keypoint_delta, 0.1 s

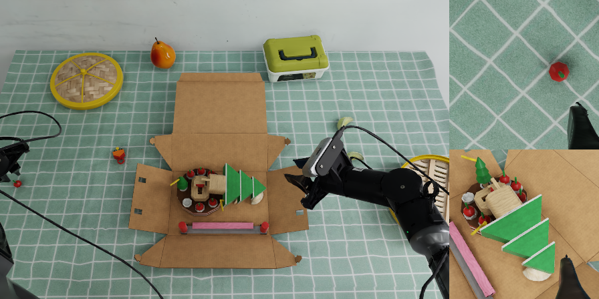R 149 655 301, -64 62 45, 58 1 81, 35. L -520 766 344, -14 98 15, 73 0 69, 18. Camera 851, 0 88 47, 100 0 0

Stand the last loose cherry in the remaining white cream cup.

R500500500503500504498499496 L487505501503501502498500494
